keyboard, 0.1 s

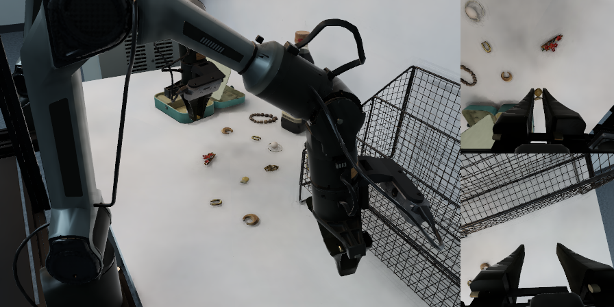R 151 417 417, 18 98 2, 13 0 -99, 59. L -78 431 862, 0 100 2, -78 1 -62, 13. Camera 507, 0 53 85, 100 0 0

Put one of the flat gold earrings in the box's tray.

L> a2 w15 e1 x4
